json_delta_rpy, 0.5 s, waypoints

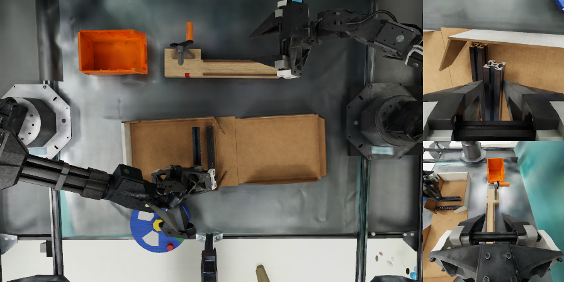R 161 -105 168, 0 78 -62, 100 0 0, 44. L -127 35 60, 13 -35 -93, -4 93 -36, 21. Camera -22 5 864, -3 -1 -100, 0 -100 1

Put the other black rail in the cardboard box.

{"right": {"position": {"x": -0.1, "y": 0.0, "z": 0.0}, "grip": 0.83}, "left": {"position": {"x": -0.8, "y": -2.0, "z": -18.8}, "rotation": {"roll": -0.3, "pitch": 0.2, "yaw": 0.1}, "grip": 0.00}}
